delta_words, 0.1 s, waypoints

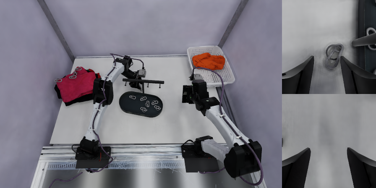R 271 811 466, 0 69 73, 100 -1 1, 60. L -21 920 628, 77 61 -19, -21 -3 -98, 44. Camera 955, -2 86 52, 100 2 0

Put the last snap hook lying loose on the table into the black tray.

R near 1 ccw 1 open 1 L left 3 down 11 near 5 tipnear 1 tipleft 3 open 1
